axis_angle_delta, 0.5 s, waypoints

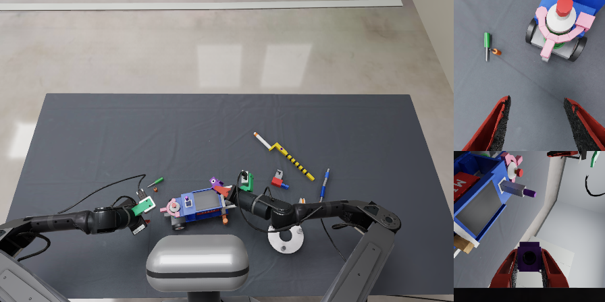R 399 -31 248, 51 77 -39, 0 45 89, 28. L 346 231 169, 32 -22 -92, -83 -54 -15, 52. Camera 65 -30 1208, 45 -3 -89, -3 -100 2

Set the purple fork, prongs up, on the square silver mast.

right position: -1.7 9.0 3.2; rotation: 0.42 -0.91 0.09 30.3; gripper: 0.0
left position: 1.1 0.4 2.3; rotation: -0.18 0.79 0.59 30.5; gripper: 5.4
